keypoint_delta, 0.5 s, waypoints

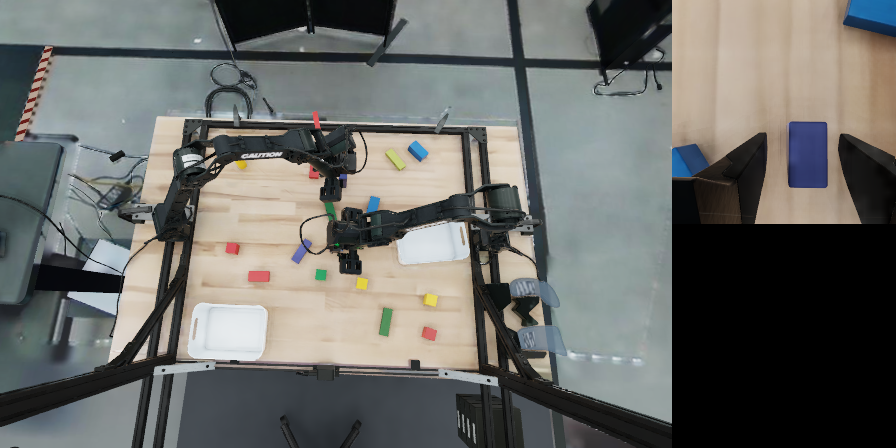R 10 947 186, -40 92 1, -4 0 -100, 54. L 12 913 383, 41 91 -2, -4 0 -100, 39. Camera 965, -1 97 26, 100 1 0

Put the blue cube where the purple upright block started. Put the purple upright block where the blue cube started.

R534458505500500504500499495 L465461493501500495501500507
